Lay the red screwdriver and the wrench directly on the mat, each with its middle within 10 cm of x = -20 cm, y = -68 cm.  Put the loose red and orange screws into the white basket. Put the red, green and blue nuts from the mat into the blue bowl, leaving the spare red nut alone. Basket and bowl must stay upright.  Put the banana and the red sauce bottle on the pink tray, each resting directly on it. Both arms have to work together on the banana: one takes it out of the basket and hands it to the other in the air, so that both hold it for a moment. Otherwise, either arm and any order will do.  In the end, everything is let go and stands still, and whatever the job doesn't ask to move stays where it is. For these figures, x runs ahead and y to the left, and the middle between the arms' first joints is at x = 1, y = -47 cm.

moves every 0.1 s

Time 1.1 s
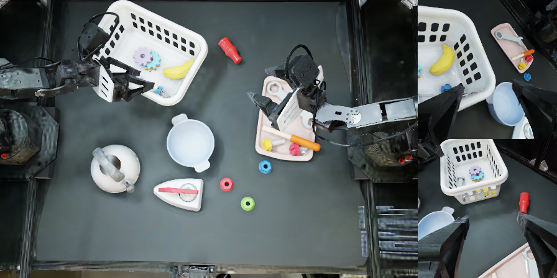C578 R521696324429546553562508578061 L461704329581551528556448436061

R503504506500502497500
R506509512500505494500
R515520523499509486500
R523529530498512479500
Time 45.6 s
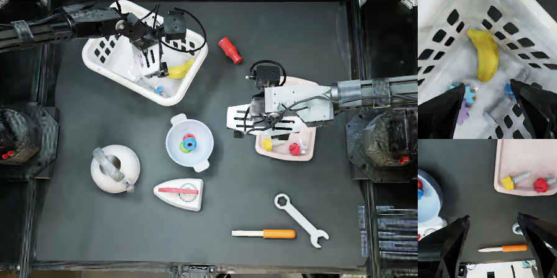C578 R524717298500600499600500495060 L467732349538593500522490403057

R500498498 L505496498
R500498498 L505496498
R500498498 L505496498
R500498498 L505496498
R500498498 L504496497
R500498498 L505496498
R500499498 L505496499
R500498498 L505495499
R500498498 L505496498
R500498498 L504496498
R501499499 L505495498
R500498498 L505495498
R500498498 L509503497
R500498498 L513510497500499498500
R501499498 L520522495
R501498498 L526530493500498498500
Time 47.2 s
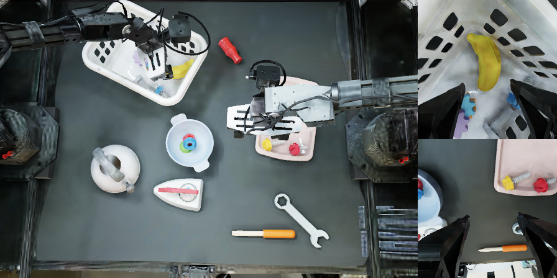C578 R524717298500600499600500495060 L470738349538592500524490403057

R500498498 L522523494
R500498498 L514514494
R500498498 L508503497500500498460
R500498498 L506499499500500498460
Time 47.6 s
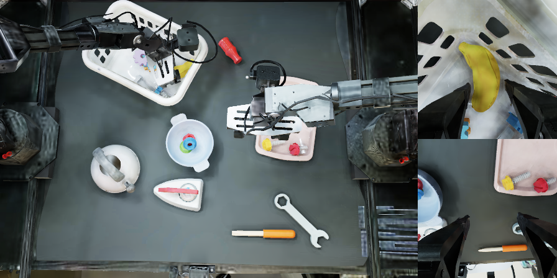C578 R524717298500600499600500495060 L474744347538592500524490404037

R500498498 L505496499500500499460
R500498499 L504496498500500499470
R500497498 L504496498500500499471
R500498498 L504496498500500499471
R500498498 L504496498
R500498498 L504496498
R500498498 L504496498
R500498498 L504496498
R500498498 L504496498
R500498498 L504496498
R501498498 L504496498
R500498499 L504496498
R501498498 L504496498
R496499497500498504500 L499489500
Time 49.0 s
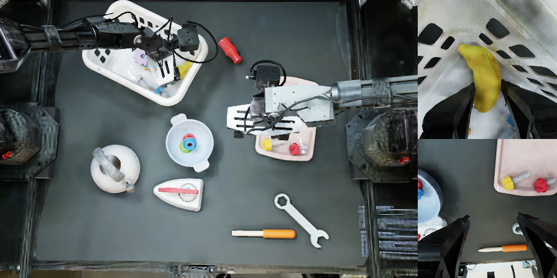C578 R524717298499600499600501495060 L474744347538592500524490403030

R491501496500495508500 L494482501500499499490
R479501494500489519500 L491466502504503497490
R469500491501484528500 L488453503508507496490
R463493490503482536500 L491443502518518494490
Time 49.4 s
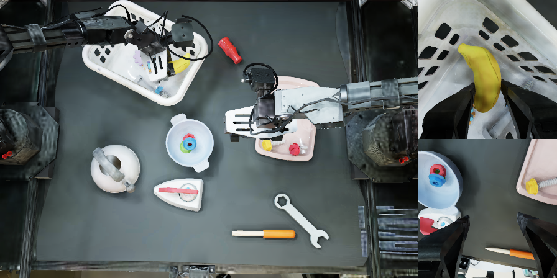C578 R516718297475597498596525509060 L471734348540591503517496402030

R460486490506480541500 L495438500526527493490
R463476492510481543496 L505440498533535492490
R468469493512483544500 L512445495538539492490
R477460496515485544500 L520451490540540491490
